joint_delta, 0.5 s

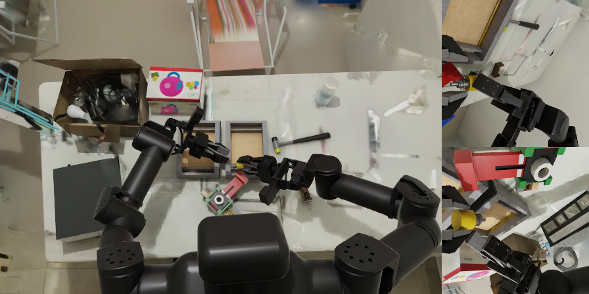R joints -47 -56 88 -103 19 -8 1, 379 -47 141, 36 81 -46, 53 24 82, 26. L joints -36 21 -40 -65 22 33 -83, 409 15 152, -33 -90 -29, -78 9 62, 40. Camera 36 23 1308, 33 0 -94, -3 -100 -1

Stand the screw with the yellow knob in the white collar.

R449494530411657543607474 L500500500500500500500501
